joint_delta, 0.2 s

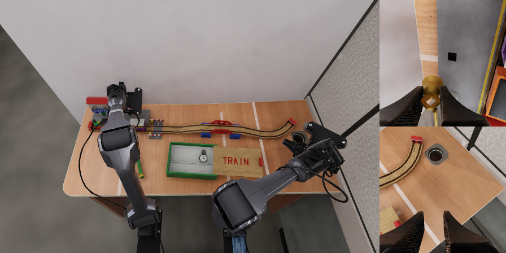R joints -64 68 -60 15 63 -30, 166 -373 218, 37 -27 -89, -59 -80 0, 22. L joints 16 116 -86 9 38 99, 471 300 85, 42 19 -89, -91 4 -42, 19. Camera -130 13 921, 50 -1 -86, -2 -100 0

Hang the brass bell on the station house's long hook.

R500500500500500500501 L503505499511500492497
